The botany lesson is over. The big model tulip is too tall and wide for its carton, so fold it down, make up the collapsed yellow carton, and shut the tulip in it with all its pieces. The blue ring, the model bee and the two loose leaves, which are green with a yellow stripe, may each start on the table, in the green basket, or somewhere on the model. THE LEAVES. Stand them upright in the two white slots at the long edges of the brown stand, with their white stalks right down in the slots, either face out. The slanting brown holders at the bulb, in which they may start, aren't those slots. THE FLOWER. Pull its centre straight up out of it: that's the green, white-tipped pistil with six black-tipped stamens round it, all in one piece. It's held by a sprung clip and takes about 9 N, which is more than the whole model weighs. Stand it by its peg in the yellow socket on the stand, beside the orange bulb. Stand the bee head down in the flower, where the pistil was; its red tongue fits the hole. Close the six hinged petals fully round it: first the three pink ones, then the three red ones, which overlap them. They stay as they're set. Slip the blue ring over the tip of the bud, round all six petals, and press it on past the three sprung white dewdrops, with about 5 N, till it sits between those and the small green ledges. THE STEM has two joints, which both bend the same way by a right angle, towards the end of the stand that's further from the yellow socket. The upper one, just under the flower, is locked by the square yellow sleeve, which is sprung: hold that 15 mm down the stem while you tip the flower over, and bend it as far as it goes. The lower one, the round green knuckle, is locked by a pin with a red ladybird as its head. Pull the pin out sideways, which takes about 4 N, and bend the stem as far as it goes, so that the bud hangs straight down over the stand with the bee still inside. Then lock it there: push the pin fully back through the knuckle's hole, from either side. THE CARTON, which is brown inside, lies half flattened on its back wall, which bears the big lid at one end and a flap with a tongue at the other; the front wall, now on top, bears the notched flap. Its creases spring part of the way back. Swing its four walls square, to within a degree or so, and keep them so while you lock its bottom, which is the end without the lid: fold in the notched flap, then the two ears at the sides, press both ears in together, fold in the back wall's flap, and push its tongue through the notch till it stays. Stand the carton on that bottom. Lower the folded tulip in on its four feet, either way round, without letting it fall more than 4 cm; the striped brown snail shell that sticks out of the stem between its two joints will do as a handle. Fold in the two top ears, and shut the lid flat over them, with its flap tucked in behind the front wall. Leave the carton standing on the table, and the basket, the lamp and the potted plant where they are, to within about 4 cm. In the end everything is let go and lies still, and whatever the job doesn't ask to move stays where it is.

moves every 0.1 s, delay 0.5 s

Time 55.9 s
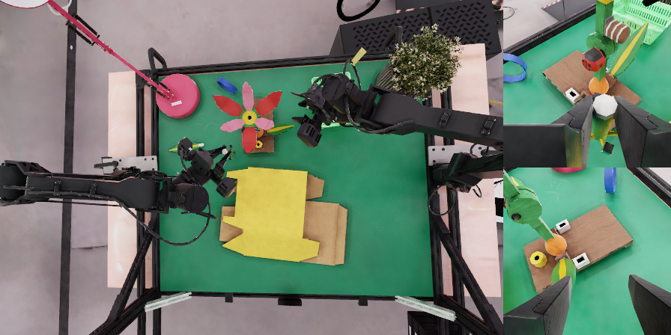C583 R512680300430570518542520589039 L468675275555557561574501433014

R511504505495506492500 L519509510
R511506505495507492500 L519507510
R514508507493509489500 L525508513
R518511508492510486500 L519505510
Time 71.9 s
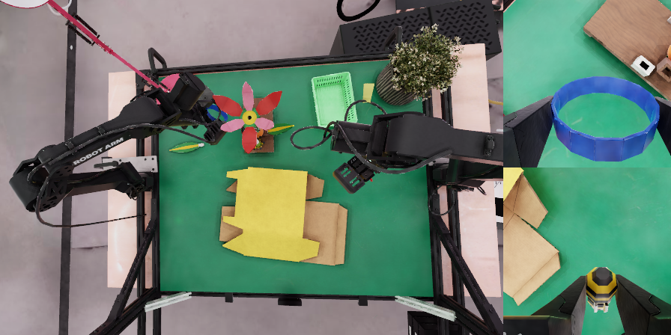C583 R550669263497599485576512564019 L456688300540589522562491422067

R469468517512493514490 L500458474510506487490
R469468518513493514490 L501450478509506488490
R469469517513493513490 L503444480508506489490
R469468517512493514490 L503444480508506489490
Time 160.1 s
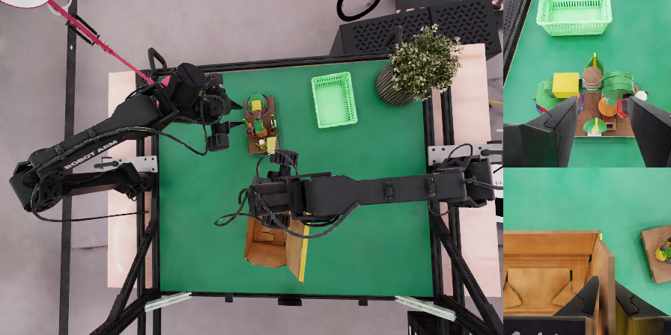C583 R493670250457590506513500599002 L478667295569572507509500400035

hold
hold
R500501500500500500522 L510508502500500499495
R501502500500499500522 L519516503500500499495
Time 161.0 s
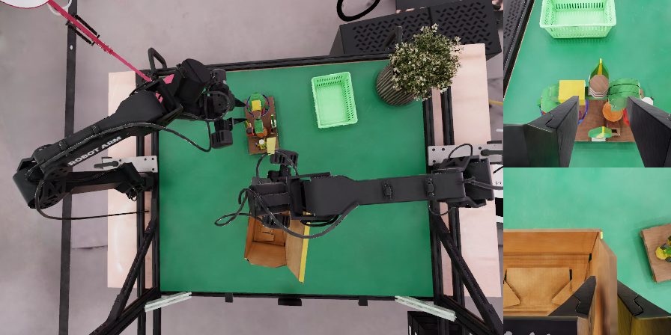C583 R493672250459591506513499599021 L482669297569572507510500400031

R497467501501500506500 L501501500500500500469
R496466501501500506500 L500501500500500500481
R496466501501500506500 L500500500500500500482
R504466496495504507510 L500501500499500500482
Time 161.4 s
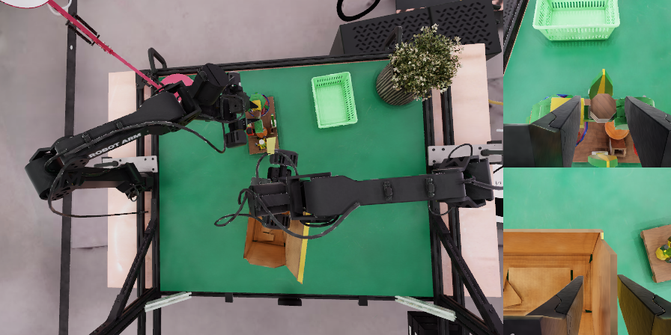C583 R492666250455589506513500599023 L487674298569573507510500400030

R512469491490509508510 L500500499500500500482
R510480493492507505506
R511478492491507506510 L500489500
R514472490488509507510 L500479499
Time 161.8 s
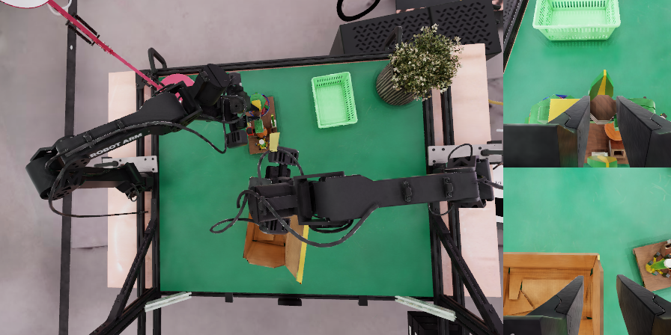C583 R491651250447585506513501599025 L487674298568573507510500401018

R517465487486512509515 L493468494500501499490
R517465486485512508510 L487463486501502499490
R517467487486511508515 L480461480501502499490
R517466488486511509510 L476462476501503499490
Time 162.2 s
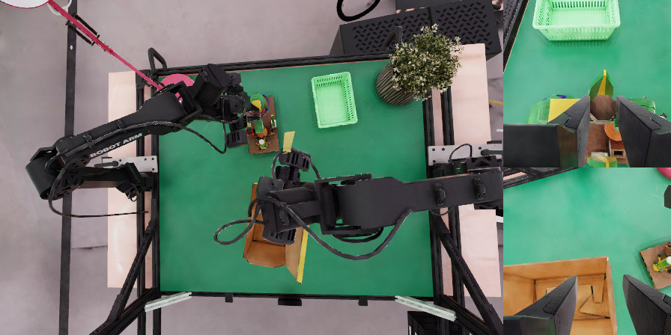C583 R494644248442582503522511597035 L487674298568573507510500401018

R517469488486511509515 L474462474501503499490
R517472488486511508510 L474463475502503500490
R515481489487510507512 L477465477502503500490
R513489490489510507507 L479469480501503499490
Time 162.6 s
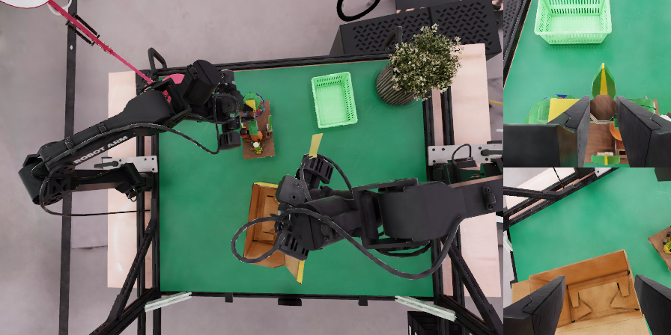C583 R501630242433575498535534587053 L482662293567574506509500400018

R511494492491508506500 L483474484
R511499492491508506500 L483474483501502499490
R512505493490508506500 L482473481
R510508492491507505500 L483475483501502500490
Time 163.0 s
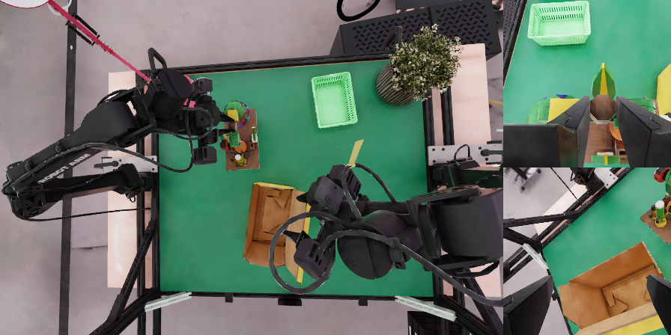C583 R508618237425566495543554572070 L472648283567574504505501400018

R511514492491507505505 L486477479501502500490
R512519491490508506505 L488478474501503500490
R511520492491507506500 L490480474
R511522493490508506500 L495484472501502499490
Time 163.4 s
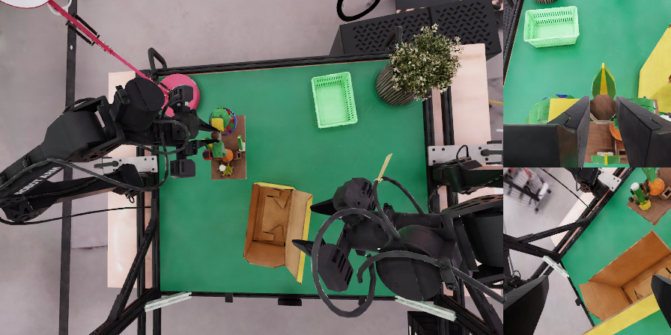C583 R513618234419558497546567558074 L465637275567574503501502400018

R513525492490508507500 L500488468502502499490
R511523492491508505500 L500490471501502499490
R511523492491508505500 L503493470501503499490
R512526492491508506500 L506495467
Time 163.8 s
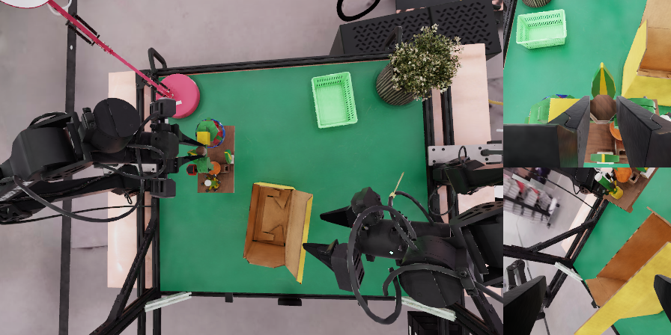C583 R517624231415553498546576545078 L461630267567575501498503400018

R511525493491507506500 L506495470501502499490
R511524494491508506500 L506495470500502499490
R512523493491508506500 L507496470501503499490
R511524493492507505500 L507496472
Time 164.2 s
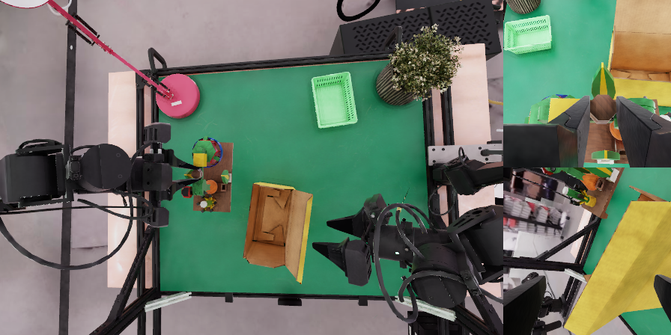C583 R522633228411546502544584531078 L462627255566575500494506400018

R507513496495504503500 L504496484
R505511497496503502500 L503497488500501500490
R505510497495503503500 L503497486
R506511496496503503500 L503497485
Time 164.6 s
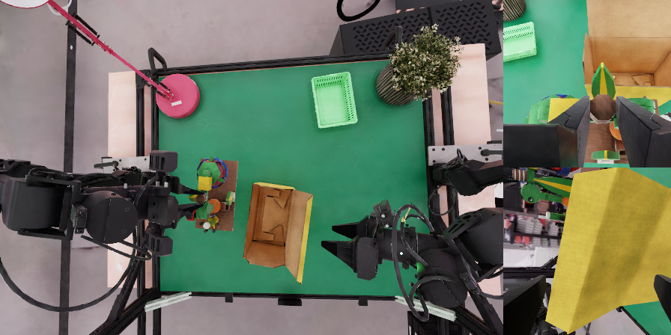C583 R526644225408539506540591515078 L465627242566575499490507401018

R505510497497503502500 L502497489501500499490
R504508498497503501500 L502496492
R503507499498502501500 L502496493
R502505498498501501500 L501498494499501499490
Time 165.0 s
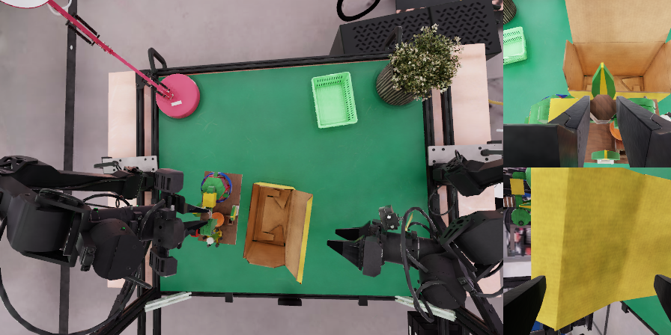C583 R529649223407535509536593505078 L467627234566575498488508401018

R502505499499501501500 L501497495
R502503499498501501500 L501497496
R502504499499501501500 L501497495
R502505499499501501500 L501497496
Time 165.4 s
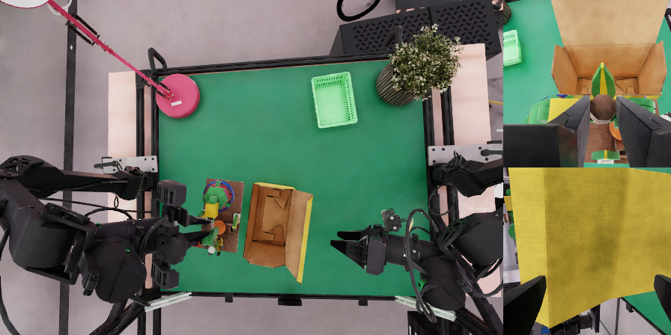C583 R531652222407534511534594500078 L468626231566575499488509401018

R501503500 L501497498
L500498500
L500497500
L500496500
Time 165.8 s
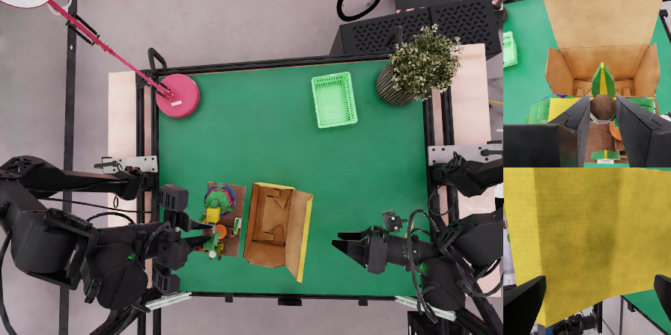C583 R531653221406533511533594498078 L468626229566575498487509401018

L500497500
hold
hold
hold
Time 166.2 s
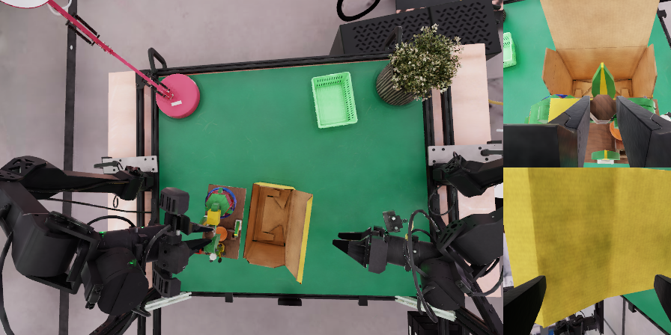C583 R532654221406532512532595498078 L468626228566575498487509401018

hold
L506501502501501501490
L513500504
L521501501
L527501497
L531500495
L532499495
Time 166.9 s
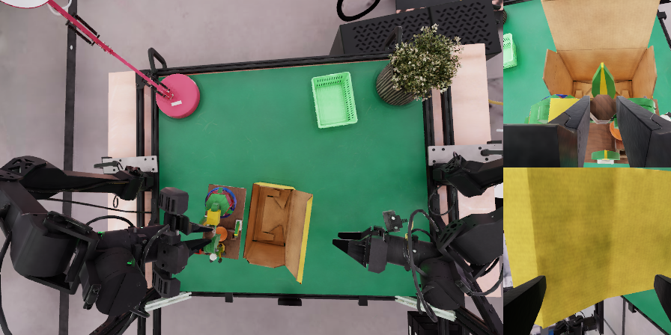C583 R532654222406532512532595498078 L469626228566575498487509401018

L530500495
L525501495
L520500497
L511499498
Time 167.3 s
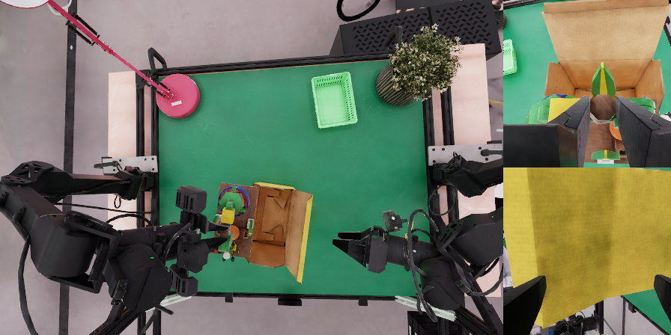C583 R532654222406532512532595498078 L479626229566575498487509401018

L509500498
L509500498
L510500499
L508500498
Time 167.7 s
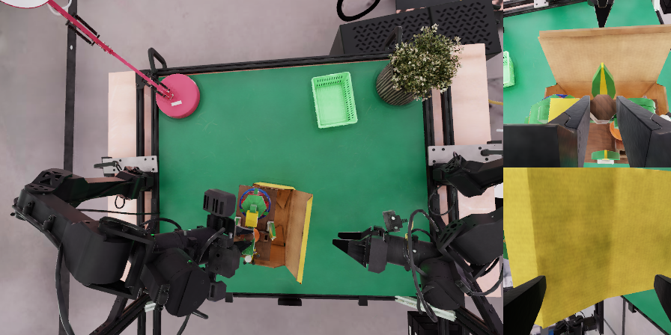C583 R532654222406532512532595498078 L489627227566575498487509401018

L506500498
L505499499
L505500499
L505501499
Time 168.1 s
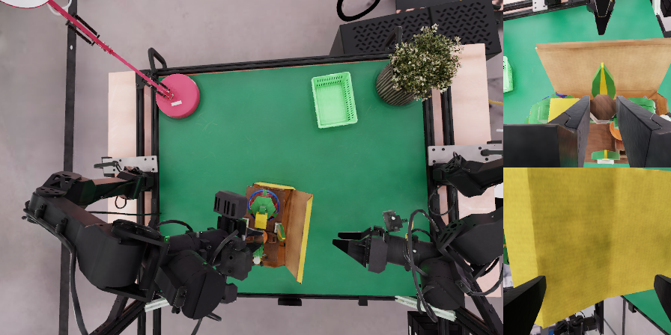C583 R532654222406532512532595498078 L494627227566575498487509401018

L504500499
L503500499
L502500499
hold
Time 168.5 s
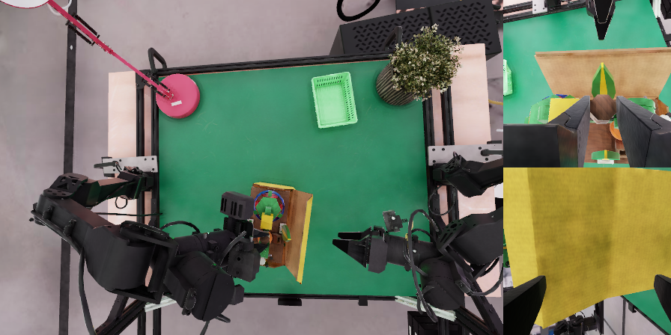C583 R532654222406532512532595498078 L496627226566576498487509401018

hold
hold
hold
hold
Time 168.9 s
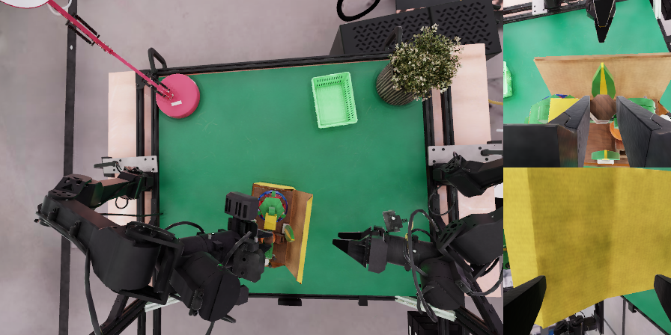C583 R532654222406532512532595498078 L497627226566576498487509401018

hold
L498507500499501500490
L497514501
L498521500
L499522500
L500528500
L500535499
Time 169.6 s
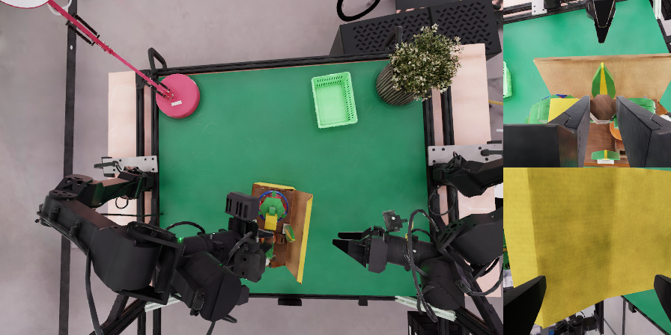C583 R532654222406532512532595498078 L497629226565576497486508401018

L500527500
L499527499
L500531499
L500531499
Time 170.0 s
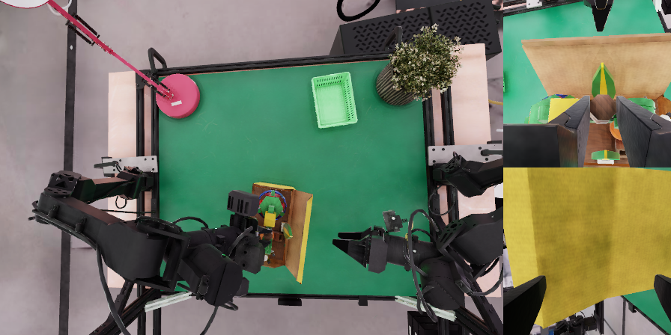C583 R532654222406532512532595498078 L496637226565576497486508401018

L500531499
L500528499
L500527499
L500518500
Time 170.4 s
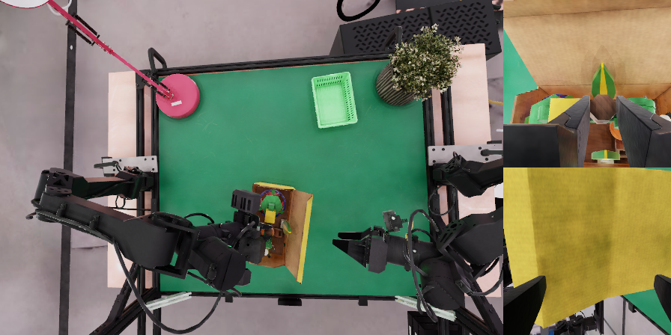C583 R532654222406532512532595498078 L496650226565576497486508401018

L500514500
L500512500
L499512500
L499510500
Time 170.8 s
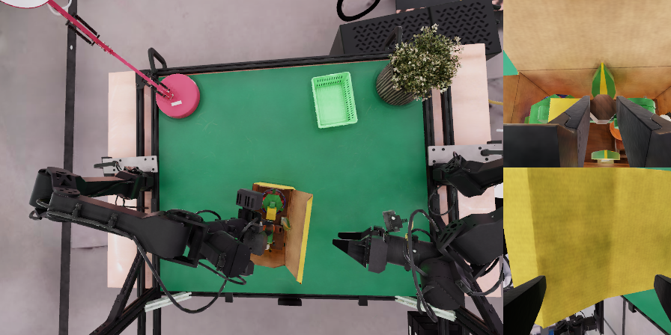C583 R532654222406532512532595498078 L495661226565576497485508401018

L500506500
L500505500
L500505500
L500506500
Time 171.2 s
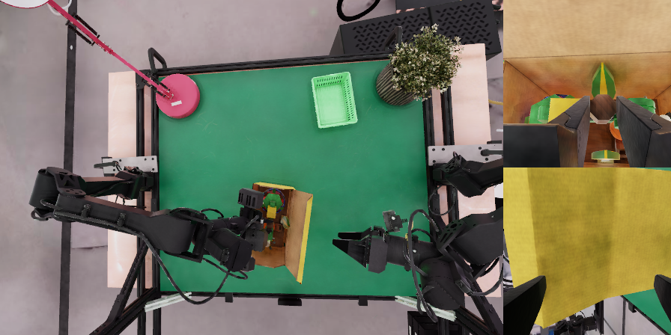C583 R532654222406532512532595498078 L495667226565576497485508401018

L500505500
L500505500
L500504500
L500503500
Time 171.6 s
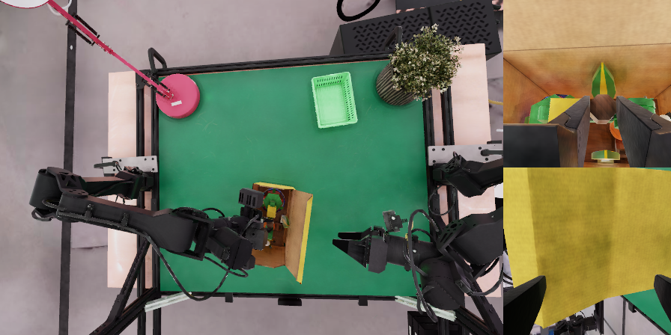C583 R532654222406532512532595498078 L495669226565576497486508401018

hold
hold
hold
hold
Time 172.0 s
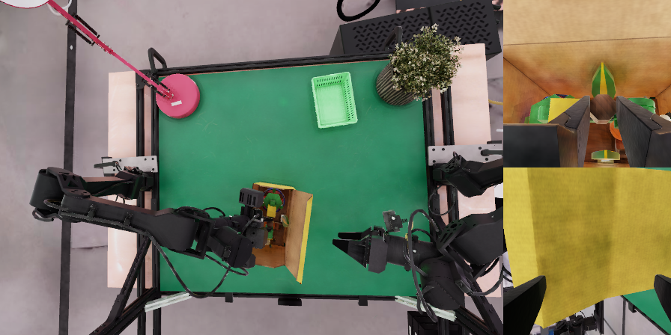C583 R532654222406532512532595498078 L495671226565576497486508401018

hold
L500501500500500499514
L500501499500500499514
L500500500500500500513
L499502500
L499502500
L500503500
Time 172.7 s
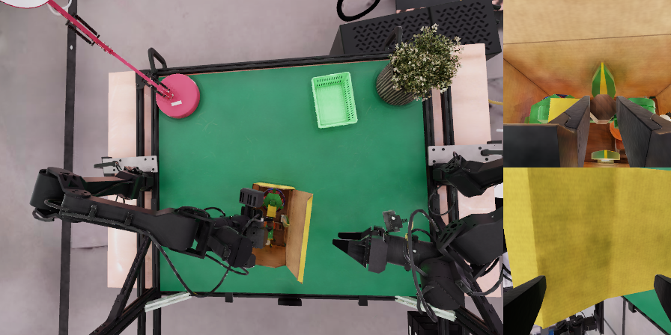C583 R532654222406532512532595498078 L495671226566575496486508401018

hold
L484482501500500500509
L467465503500500500509
L469466514498500498522
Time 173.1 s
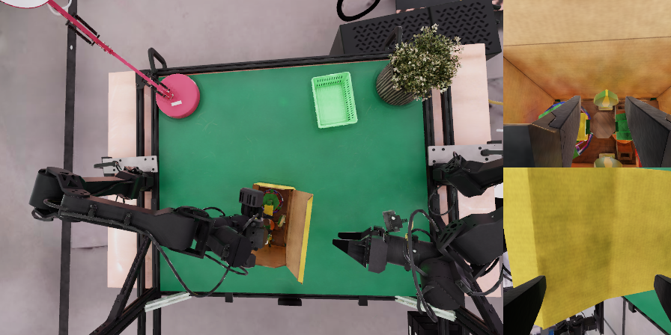C583 R532654222406532512532595498078 L495671226566575497486508401031

L480479526497500497518
L487488527497500497511
L491492528496500497521
L495496533495499497520
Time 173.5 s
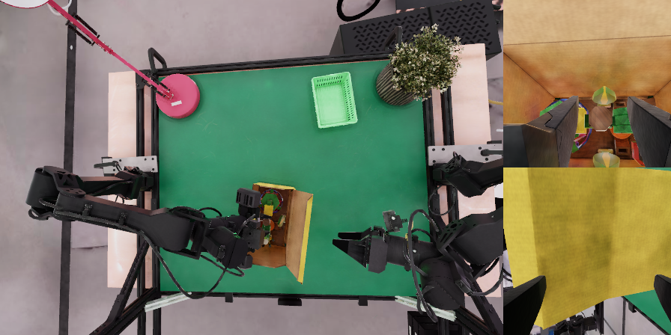C583 R532654222406532512532595498078 L489664226566575497486508401038

L496497537495499497513
L497498524497500497500
L514502509
L530503498
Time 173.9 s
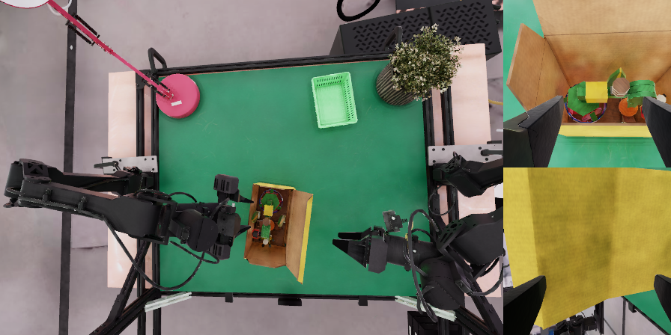C583 R532654222406532512532595498078 L483658236569572494487504401062

L523502498
L515502489
L516503480
L509506471
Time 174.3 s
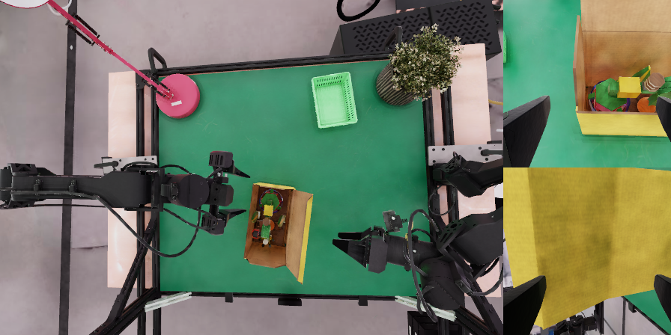C583 R532654222406532512532595498078 L483657246572569490488499401075

L500508467
L497507479
L497512484
L497520485
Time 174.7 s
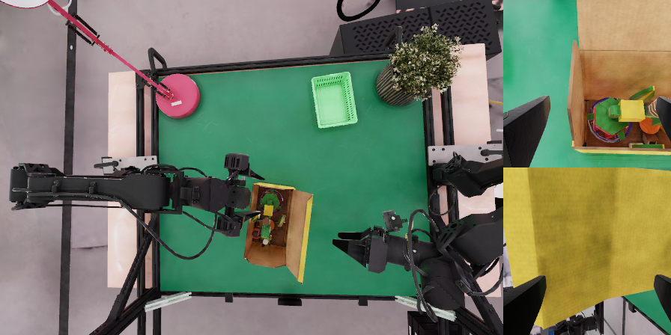C583 R532654222406532512532595497078 L492659242572569490487499401075

L480504485
L463484490
L466478483
L476486475
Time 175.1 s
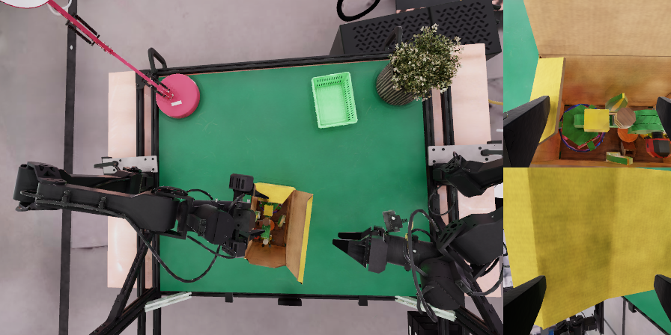C583 R532654222406532512532595497078 L492663232572569491487500401075

L485491475
L491494473
L497496467
L499498469
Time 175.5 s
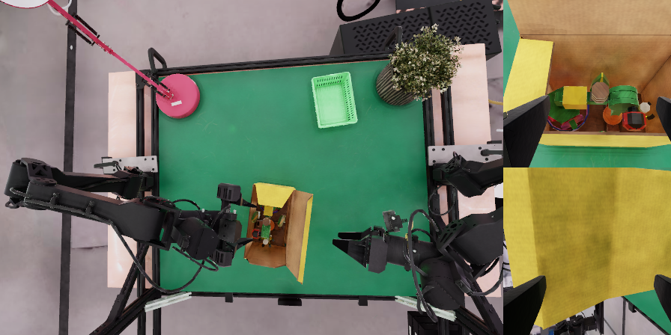C583 R532654222406532512532595497078 L482659226572569491487500401075

L514500484
L530502495
L524502500
L517503506
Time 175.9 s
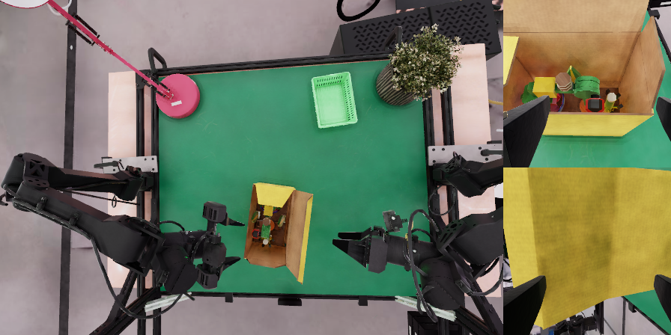C583 R532654222406532512532595497078 L478657214572569491487501401075

L518504516
L515507525
L508510530
L504517526
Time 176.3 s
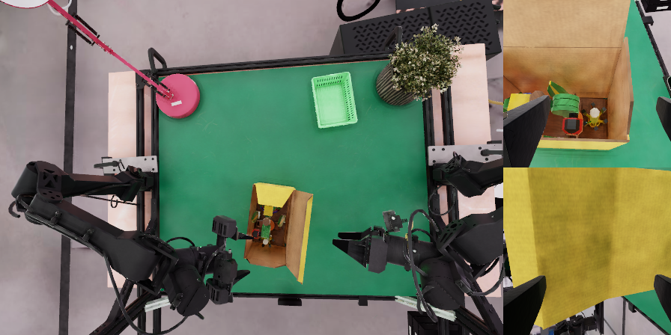C583 R532654222406532512532595497078 L486658210572569492488501401075

L503521519
L486502517499500495500
L470479518498500489500
L467479514498500486484
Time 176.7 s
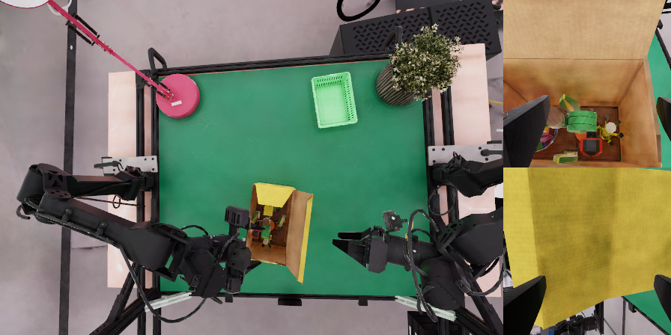C583 R532654222406532512532595497078 L490661218572569491488500401075

L473490508498500487484
L479497505498500490489
L487498503499500494500
L490498502500500494479
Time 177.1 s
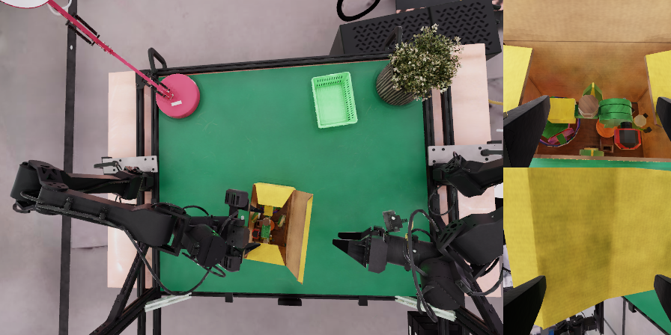C583 R532654222406532512532595497078 L485661226577563490488499401075

L489500502500500494479
L489500502499500494487
L491500502499500496500
L494500502499499497500
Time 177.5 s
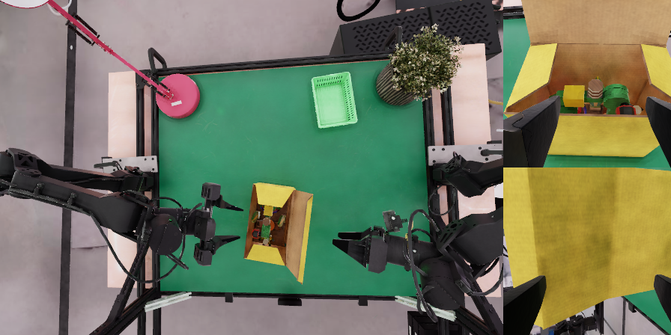C583 R532654222406532512532595497078 L477658228585552489487499401060

L495500501499500497500
L495500501500500497500
L495500501500500497500
L495500501
